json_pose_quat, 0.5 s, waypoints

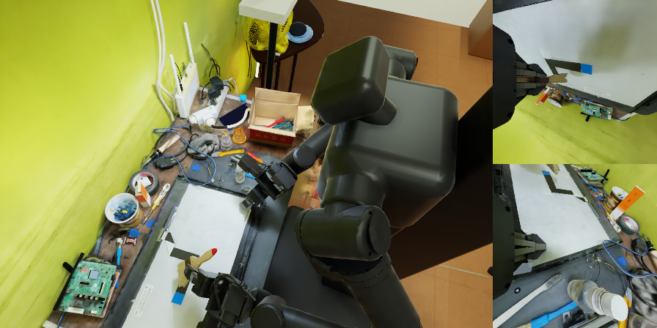R 262 45 33, 47 29 -83, -18 -89 -41, 0. L 316 328 104, 79 -22 -58, 62 28 74, 12. Camera 95 436 1009, 20 -48 -85, -93 -37 0
{"right": {"position": [0.262, 0.045, 0.033], "rotation": [0.187, -0.948, 0.136, -0.219], "gripper": 0.000}, "left": {"position": [0.316, 0.328, 0.104], "rotation": [0.419, 0.570, 0.681, 0.191], "gripper": 0.012}}

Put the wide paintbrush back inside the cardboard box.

{"right": {"position": [0.294, 0.027, 0.140], "rotation": [0.252, -0.952, 0.076, -0.157], "gripper": 0.021}, "left": {"position": [0.367, 0.184, 0.144], "rotation": [0.377, 0.732, 0.521, 0.224], "gripper": 0.000}}
